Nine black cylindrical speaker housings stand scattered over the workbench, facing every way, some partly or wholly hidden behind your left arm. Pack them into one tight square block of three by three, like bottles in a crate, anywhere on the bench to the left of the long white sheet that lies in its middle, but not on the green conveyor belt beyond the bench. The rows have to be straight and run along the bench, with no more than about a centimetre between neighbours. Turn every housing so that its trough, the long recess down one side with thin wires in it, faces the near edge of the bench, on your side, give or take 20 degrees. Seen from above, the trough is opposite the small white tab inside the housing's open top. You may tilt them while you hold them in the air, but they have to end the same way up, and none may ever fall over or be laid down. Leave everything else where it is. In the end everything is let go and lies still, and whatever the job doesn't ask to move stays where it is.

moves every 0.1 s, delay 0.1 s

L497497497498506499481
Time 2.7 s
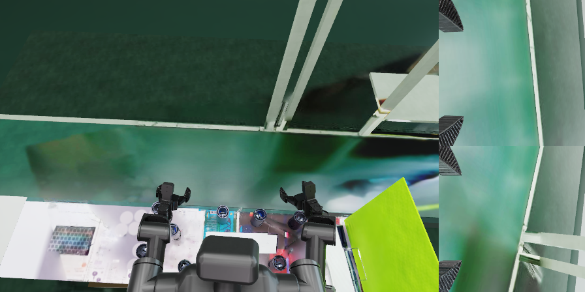C561 R586823374479558579596498527106e580783243 L445828375513560579599502483105e431785244

L494494494496512499481
L482490491495522502484
L480490486493531504491e419469517
L470494484492535508500e415456522
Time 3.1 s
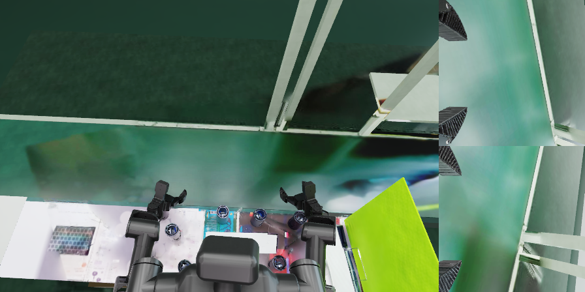C561 R586823374479558579596498527106e580783243 L444826370533565568590498457087e416780247

L471498482492538508500
L471502481493538509500
L471503481494538510500
L472503481495539512500
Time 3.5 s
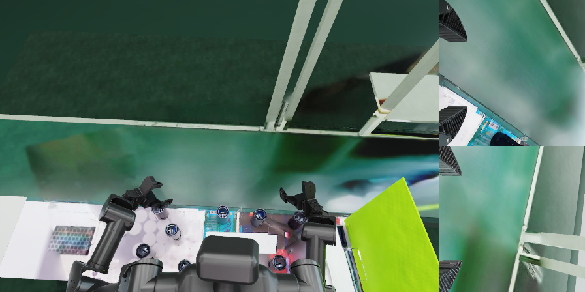C561 R586823374479558579596498527106e580783243 L434824362556576534553500415086e388762258

L472502481496539512500
L473501482498538511500
L474500485500536511500
L478496487501530509500
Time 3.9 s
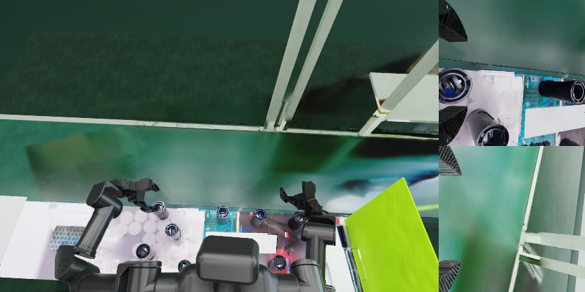C561 R586823374479558579596498527106e580783243 L423825353552586498496500400086e382752270

L482491490502526507500
L486492493502518505500
L491494497502511503500
L495498498500505502500
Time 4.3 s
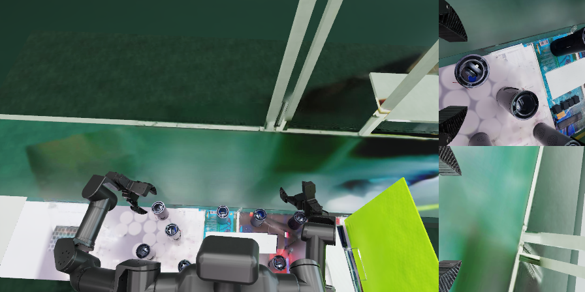C561 R586823374479558579596498527106e580783243 L417822349541590485463501407086e382749276

hold
Le498495501
Le497495501
hold
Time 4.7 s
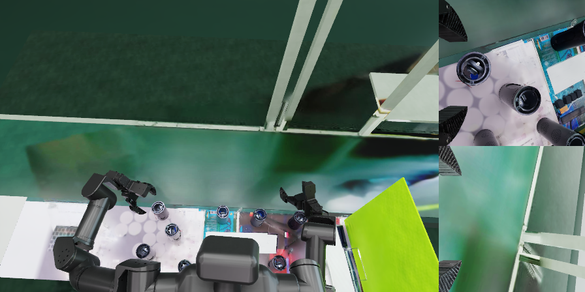C561 R586823374479558579596498527106e580783243 L416822348539591483461500408086e382748276

hold
hold
L506502495501495501500
L512506488501491502500
L524509471500485504500
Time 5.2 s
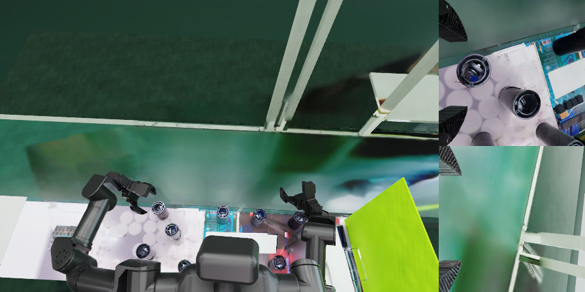C561 R586823374479558579596498527106e580783243 L417822348539591487466501406086e380746274

L533510461500478506500
L539507452499477507500
L541505451499477507500
L536508457498481506500
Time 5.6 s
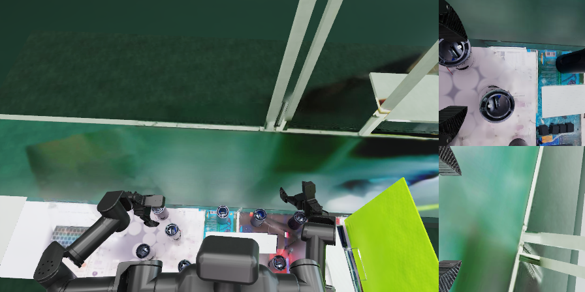C561 R586823374479558579596498527106e580783243 L429826335532595501501501400086e374738263

L533512462498483504500
L524511476499488502500
L517508483499494501500
L506504494500497501500
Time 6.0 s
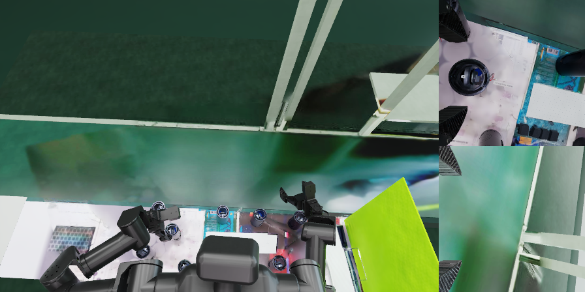C561 R586823374479558579596498527106e580783243 L439830322525597506523500403086e376744259

L505500498
hold
hold
hold
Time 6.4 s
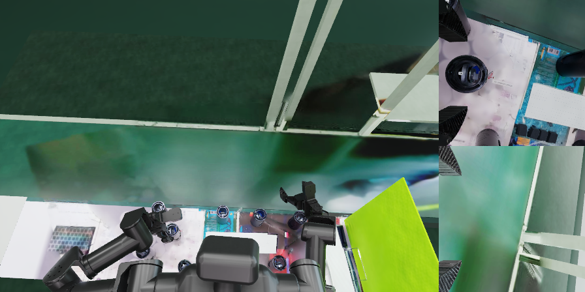C561 R586823374479558579596498527106e580783243 L441830322525597507524500403086e377746259

hold
L501508500
L501516500
L500527499
L500533499
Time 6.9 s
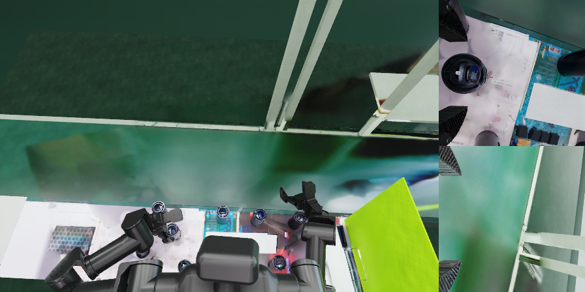C561 R586823374479558579596498527106e580783243 L441835322525597507524501403086e378748258

L500527498
L499517499
L499507501
L500502500
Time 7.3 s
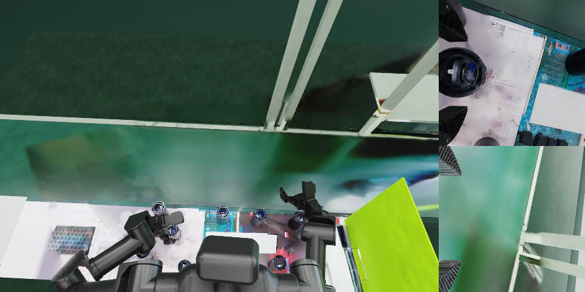C561 R586823374479558579596498527106e580783243 L441844321525597506524500403086e380752258

hold
hold
L500500501500500500466
L500500501500500500466
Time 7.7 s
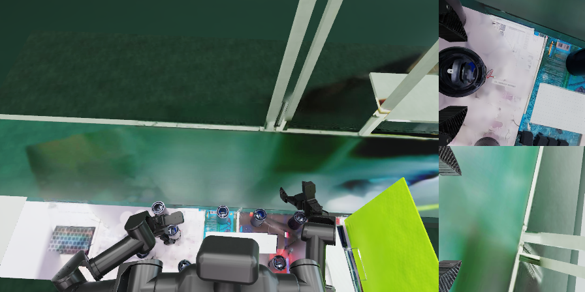C561 R586823374479558579596498527106e580783243 L441844321525597506524500403083e380752258

L499500500500500500472
L499500500500500500488
L500494499500500500494
L500488499500500500494
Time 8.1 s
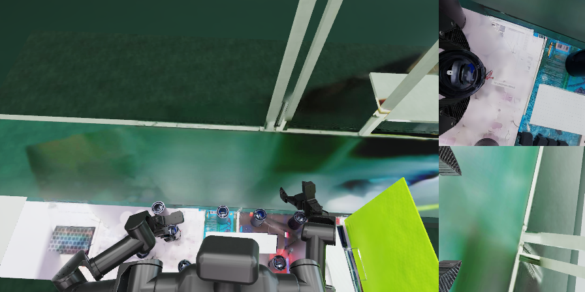C561 R586823374479558579596498527106e580783243 L441844322525597507524500403059e380751258

L501475499500507500494
L502465498500513500504
L506471498501527500500
L509481495501540499500
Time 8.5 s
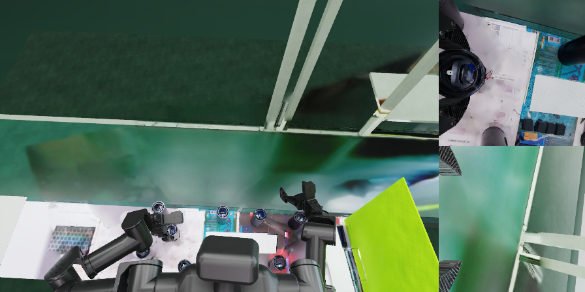C561 R586823374479558579596498527106e580783243 L442834320526597502509500400059e376745260

L506493492500543500500
L504499494501542501500
L507501494501541501500
L509500494500541500500
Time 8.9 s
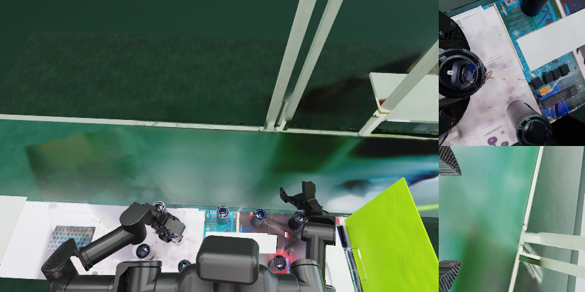C561 R586823374479558579596498527106e580783243 L445831316522597486448500415059e376741266

L508500495500541499500
L507501497501539500500
L507505498501533500500
L508508498500529499500
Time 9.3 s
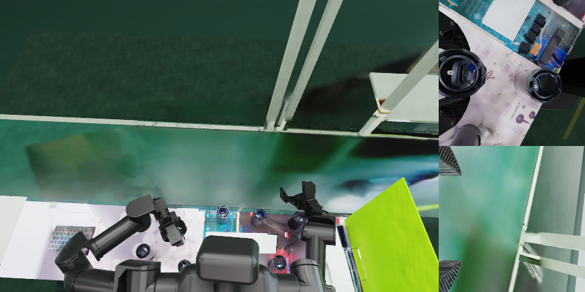C561 R586823374479558579596498527106e580783243 L449831313510597476409500459059e381749273

L504507498500520500500
L503505500500512500500
L501503500500505500500
hold
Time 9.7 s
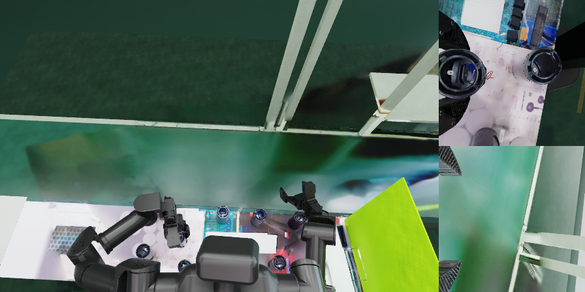C561 R586823374479558579596498527106e580783243 L450834312504597474401500484059e386754278

hold
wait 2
L499503500
L499506500
L499513499
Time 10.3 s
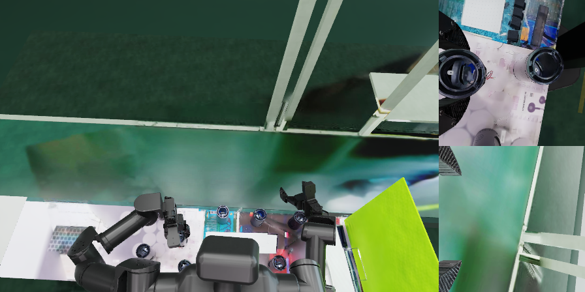C561 R586823374479558579596498527106e580783243 L450835312504597475401500484059e386754278

L500519498
L500519497
L500517498
L501512498
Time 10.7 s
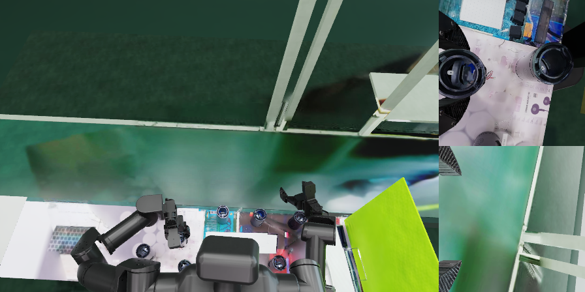C561 R586823374479558579596498527106e580783243 L450841312504597475401500484059e388756278

L500508498e501499503
L501503498e499498503
hold
hold
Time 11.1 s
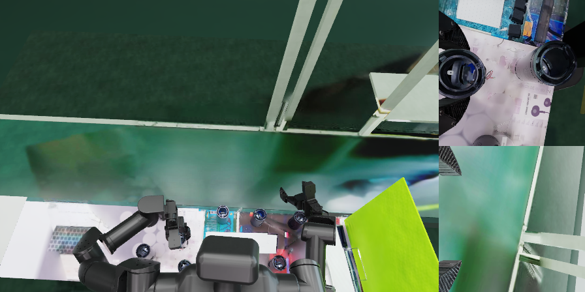C561 R586823374479558579596498527106e580783243 L450844312505597474401500484059e388756279

hold
L499501500500500500528
L499501500500500500528
L499500500500500501522
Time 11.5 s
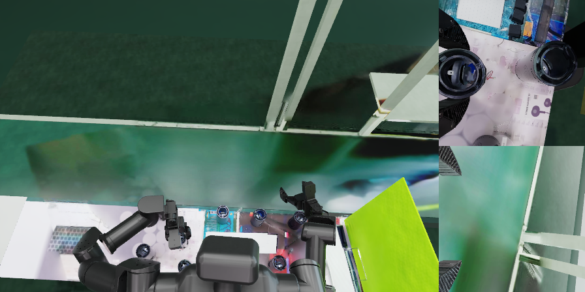C561 R586823374479558579596498527106e580783243 L450844312505597474401501484070e388756279

L500499500500500500509
L500493500
L500487500
L500474501
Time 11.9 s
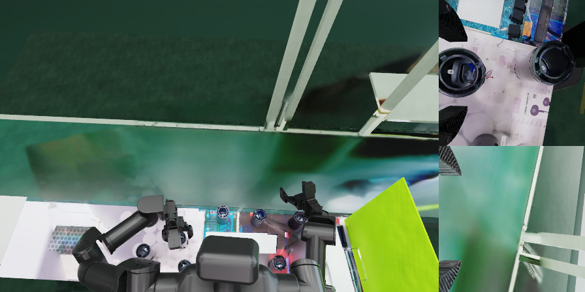C561 R586823374479558579596498527106e580783243 L450842312504596474401500484086e387755279

L501463500
L506463483501488500500
L512466466501476500500
L515482446499470500500
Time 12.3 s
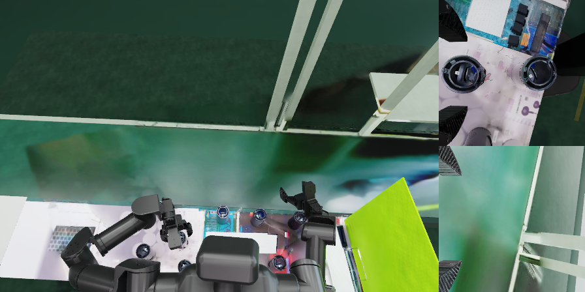C561 R586823374479558579596498527106e580783243 L451829308507597476405500470086e381749275

L517494440499467499500
L515505442498471499500
L514512448497476500500
L510512462497484500500
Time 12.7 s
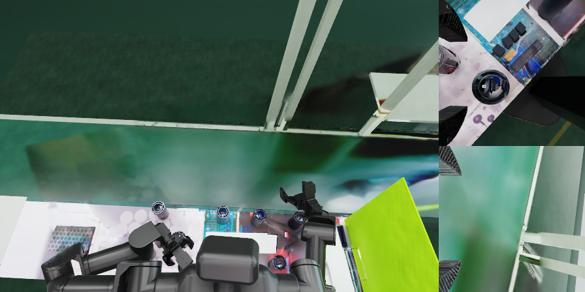C561 R586823374479558579596498527106e580783243 L457828289518597484428501431086e374739262

L507508473497491499500
L503504488499496499500
L502501493
L501500497
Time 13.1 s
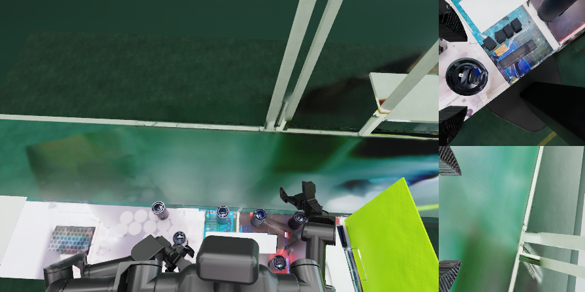C561 R586823374479558579596498527106e580783243 L459830281520597484437500422086e374739258

L501500498
L501500498
L501500498
L500500498
L500500498
L500500498
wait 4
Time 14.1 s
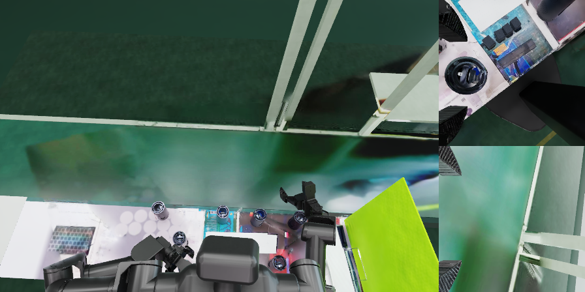C561 R586823374479558579596498527106e580783243 L459830281520597484437500422086e374740258

hold
L500508500
L499516499
L498527499
L499533499
L499526498
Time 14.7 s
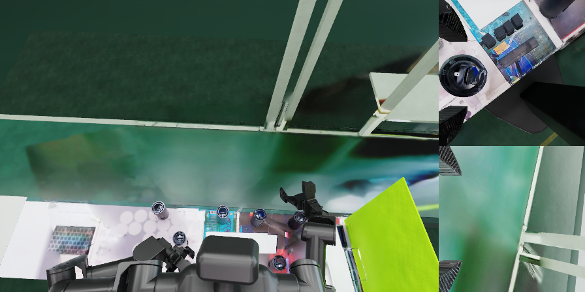C561 R586823374479558579596498527106e580783243 L459838281521597484437501422086e375742257

L499517498
L499509500
L500503500
hold
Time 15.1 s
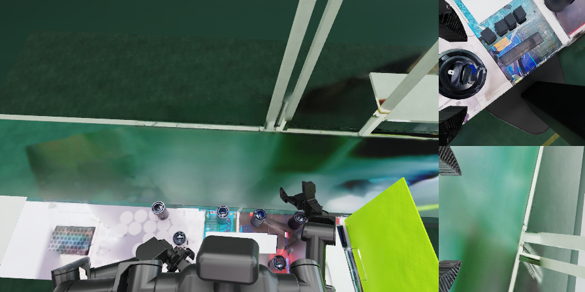C561 R586823374479558579596498527106e580783243 L459844280520597484437500422086e377746256

hold
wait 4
L500500500500500500466
L500500500500500500466
L499500501500500500472
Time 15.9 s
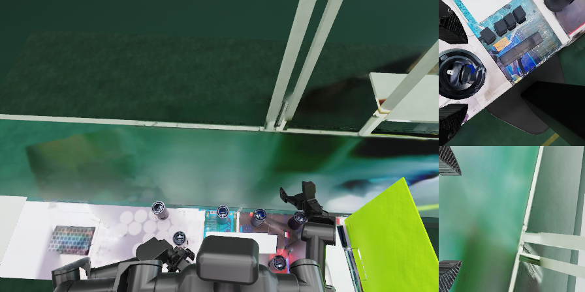C561 R586823374479558579596498527106e580783243 L459844280520597484437500422072e377746256

L499499501500500500488
L500493500500500500494
L500486501500500500494
L499472503500503500494
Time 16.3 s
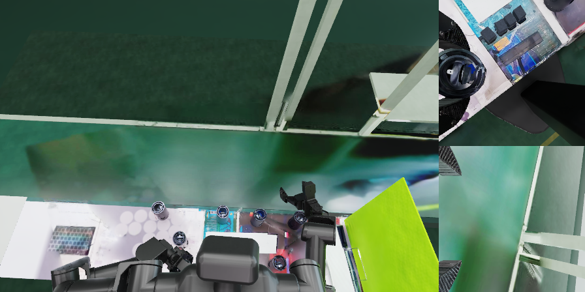C561 R586823374479558579596498527106e580783243 L459843280520597483437500422059e376745257

L496462505501506500504
L485472516502523499500
L475486524501539499500
L470501531502535501500
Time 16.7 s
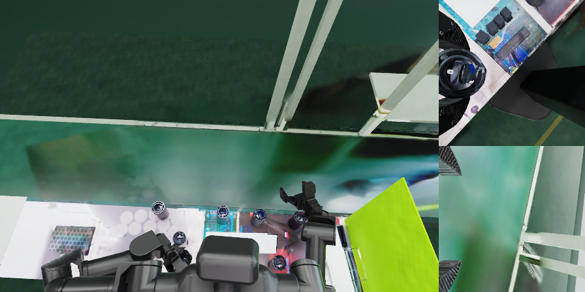C561 R586823374479558579596498527106e580783243 L455831281517596477419500441059e373738261

L476507528503528501500
L486508517501518500500
L492507511501510500500
L497503505500505500500
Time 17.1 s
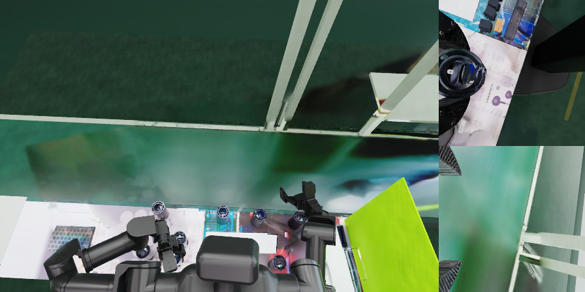C561 R586823374479558579596498527106e580783243 L447834290507597475404500473059e375740266

L499500502
hold
hold
hold
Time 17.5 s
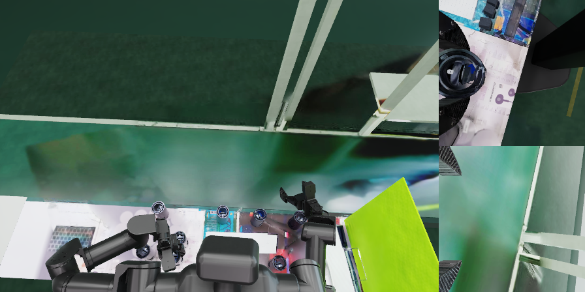C561 R586823374479558579596498527106e580783243 L446834291506597475403500476059e376742267

L503502502
L505504505
L508511508
L509517510
L507519506
